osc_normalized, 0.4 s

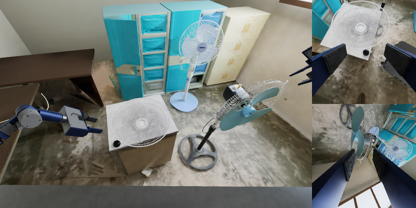R 535 -534 590, 55 -12 -83, 74 54 41, 35. L 533 320 265, 35 -49 -80, -82 -57 0, 78. Base. Camera 117 0 886, 68 0 -73, 0 -100 1

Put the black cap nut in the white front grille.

[0.003, -0.005, -0.156, 0.007, -0.011, -0.005, 0.23, -0.001, -0.002, -0.169, 0.001, -0.001, -0.004, -0.79, 0.000, 0.000, 0.000]
